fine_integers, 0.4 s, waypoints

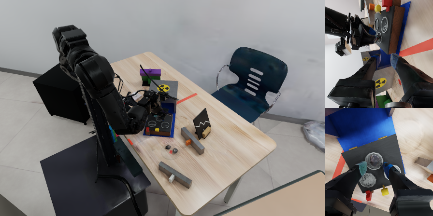R 283 -80 57, 31 16 -94, 49 -87 1, 36. L 209 12 77, 61 -68 -41, -32 26 -91, 22. Camera -124 -718 825, 41 61 -68, 83 -56 0
28278,-8047,5722,-29179,-7704,-5289,3553,20907,1172,7701,-9138,21911,-14518,2188

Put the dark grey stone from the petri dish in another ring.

27472,-8300,9141,-29479,-6731,-5606,3566,20907,1166,7702,-9136,21915,-14509,2186
